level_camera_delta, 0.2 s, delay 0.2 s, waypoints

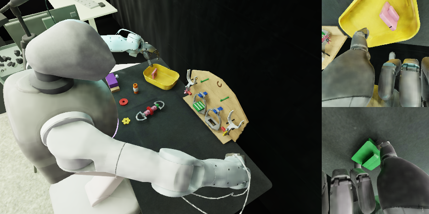R 340 911 333, 19 97 -14, -59 0 -81, 57, tips -56 -63 202, -54 -134 201, -27 -79 96, -7 -82 91, 12 -87 82. L -55 792 1044, 17 98 -9, 42 1 91, 73, tips -60 54 197, -60 141 197, -26 79 97, -7 82 92, 11 86 82. Camera 926, 0 78 63, 100 0 0

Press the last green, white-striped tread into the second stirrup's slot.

R500500500500499500457t500500500i500500500 L500500500500500500502t500501500m500500500l500500500
